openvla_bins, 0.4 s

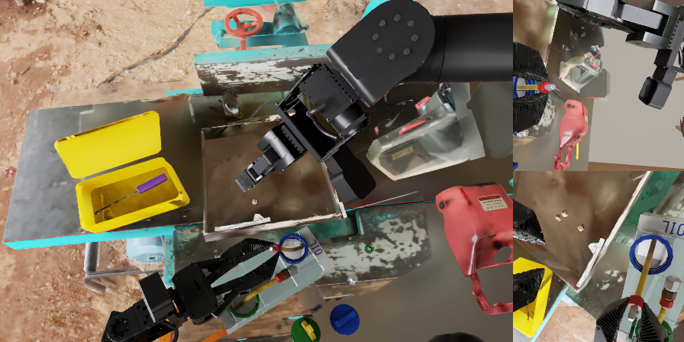R -9 17 690, -42 43 80, -66 46 -59, 31. L 26 135 644, 86 -42 29, 51 75 -41, 15. Camera 757, 0 -48 -88

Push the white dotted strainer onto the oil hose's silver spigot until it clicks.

176 147 120 74 173 202 87 128 128 128 128 128 128 0
